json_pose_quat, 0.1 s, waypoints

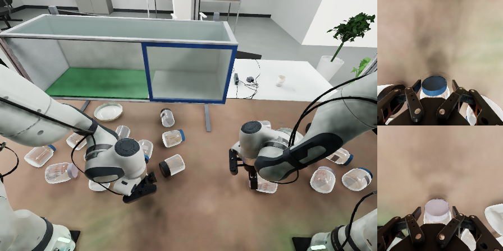R 280 -288 52, -4 -28 -96, 99 -12 -1, 88. L 216 232 48, 9 6 -99, -43 90 2, 88. Camera -144 34 822, 71 -1 -71, 2 -100 3
{"right": {"position": [0.280, -0.288, 0.052], "rotation": [0.091, 0.740, 0.658, -0.111], "gripper": 0.088}, "left": {"position": [0.216, 0.232, 0.048], "rotation": [0.050, -0.219, 0.974, 0.021], "gripper": 0.088}}

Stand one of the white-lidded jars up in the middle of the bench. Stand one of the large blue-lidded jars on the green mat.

{"right": {"position": [0.280, -0.291, 0.035], "rotation": [0.094, 0.752, 0.643, -0.112]}, "left": {"position": [0.223, 0.228, 0.036], "rotation": [0.052, -0.229, 0.972, 0.024]}}
